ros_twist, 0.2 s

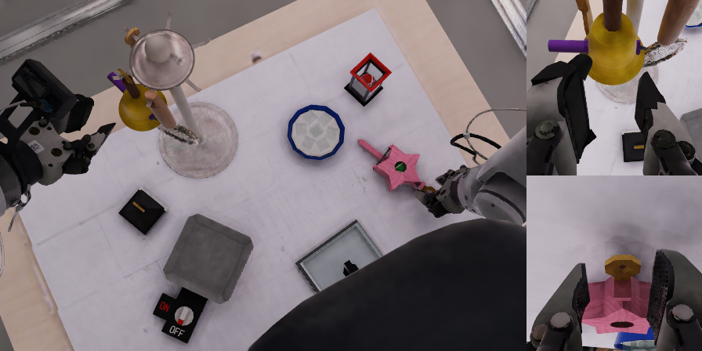R 246 -332 25, 24 10 -97, -42 91 0, 39. L 512 120 341, 30 -77 -56, -93 -36 0, 26. Camera 195 35 1134, 19 -10 -98, -45 -89 0

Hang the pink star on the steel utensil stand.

right_twist: {linear: {x: 0.009, y: 0.001, z: -0.030}, angular: {x: 0.00, y: 0.00, z: 0.00}}
right_gripper: {position: 0.040}
left_twist: {linear: {x: 0.000, y: 0.000, z: 0.000}, angular: {x: 0.00, y: 0.00, z: 0.00}}
left_gripper: {position: 0.026}
